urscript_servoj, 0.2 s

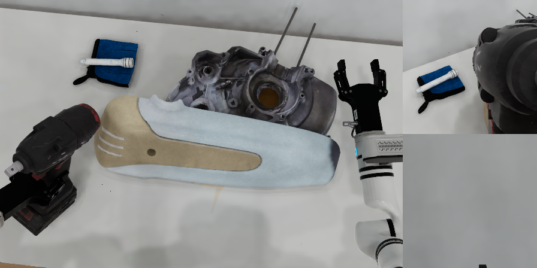R joints 31 116 -38 1 138 65 -158, 546 -296 164, 99 10 2, 10 -99 -10, 62. L joints 0 -52 147 104 -53 13 -2, 316 282 150, 64 -42 -65, -58 -82 -4, 33. Camera 170 -2 934, 28 1 -96, 4 -100 0
servoj([0.5495, 2.0285, -0.6657, 0.0210, 2.3999, 1.1291, -2.7561]) # right
rq_move(0) # right
servoj([0.0012, -0.8998, 2.5729, 1.8107, -0.9297, 0.2352, -0.0339]) # left
rq_move(118) # left

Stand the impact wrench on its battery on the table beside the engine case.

servoj([0.0443, -0.9753, 2.5249, 1.7245, -0.9549, 0.3296, -0.0383]) # left
rq_move(255) # left
